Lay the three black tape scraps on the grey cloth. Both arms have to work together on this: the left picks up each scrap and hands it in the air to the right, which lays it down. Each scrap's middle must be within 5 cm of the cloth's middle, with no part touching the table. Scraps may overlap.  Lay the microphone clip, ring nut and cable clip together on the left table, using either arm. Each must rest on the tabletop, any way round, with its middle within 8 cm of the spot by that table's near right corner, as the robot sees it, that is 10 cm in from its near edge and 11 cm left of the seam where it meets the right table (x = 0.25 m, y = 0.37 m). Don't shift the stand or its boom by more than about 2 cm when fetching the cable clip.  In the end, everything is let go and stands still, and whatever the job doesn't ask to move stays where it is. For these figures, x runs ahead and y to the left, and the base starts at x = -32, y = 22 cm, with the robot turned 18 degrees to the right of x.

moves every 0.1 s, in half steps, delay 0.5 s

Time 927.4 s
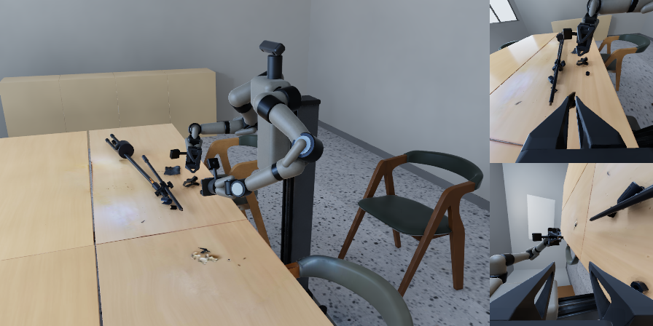C520 R443671703512519403482597516056e509637770 L458671654455528585589509544011e550611585

R508484469488500492500e491494503 L494490530509504505500
R508488471488500492500e485488512 L497492522507504504500
R508492475492498493500 L499494523505504504500
R504492482494498494500 L500494519505502504500
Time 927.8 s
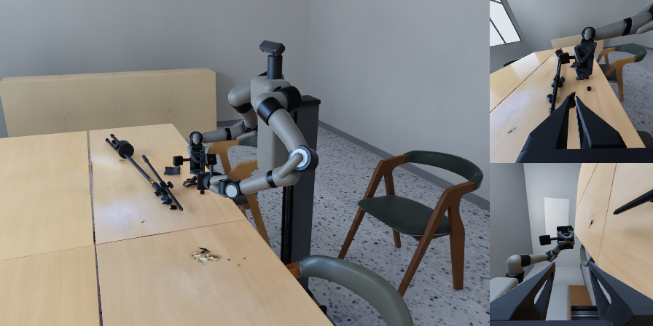C520 R449668691516502401493600501056e509641766 L454667665457515589590514541011e548622591

R501488485495498496500e484488510 L501496515
R502490486493498496500e484484516 L503498509
R503494492 L503498505
R501492490495500496500 L503500503
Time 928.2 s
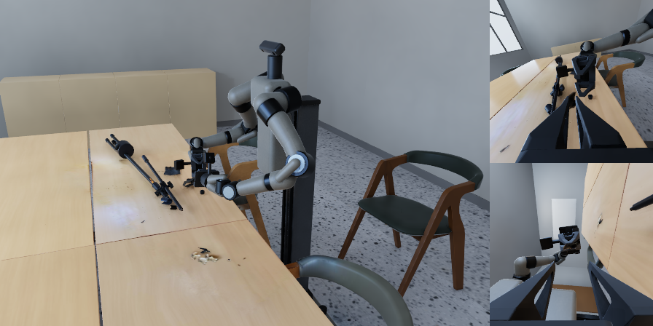C520 R451667682516493402499600493056e508641765 L451665672459507591591516539011e547628595

R502490486493500496500 L503500503
R502492488495500496500e489490507 L503500503
R498492493e488488511 L503500503
R499496502 L503500503
